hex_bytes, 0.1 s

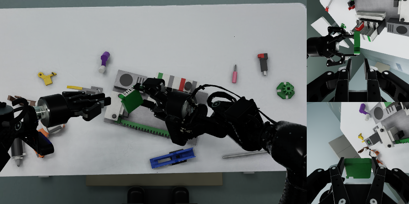R -35 1008 233, -77 53 35, 27 77 -58, 60. L -130 950 207, 78 54 31, -62 60 51, 27. Camera 1243, 0 98 21, 100 0 0

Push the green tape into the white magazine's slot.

7ED7E18168077E07C4CA480C8077FB800800800ADA
